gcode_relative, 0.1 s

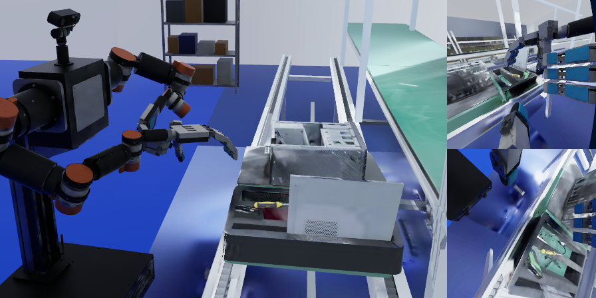R 579 1 253, -2 7 -100, -100 -7 2, 141, tips -102 -34 150, -164 -200 127, -134 -218 126, -104 -235 124. L 431 105 255, 94 -4 -35, 4 -97 23, 54, tips -102 61 138, -108 129 141, -80 144 139, -50 153 133. Base. Head 0 23. Camera 1084 -1697 935, -21 91 -34, 97 23 0

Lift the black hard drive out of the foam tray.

T1 G91 G1 X0.0 Y0.0 Z0.0 A0.0 B0.0 C0.0 S141.5
T2 G91 G1 X0.0 Y0.0 Z0.0 A0.0 B0.0 C0.0 S53.6
M100 (base) 4.5 1.9 -0.4
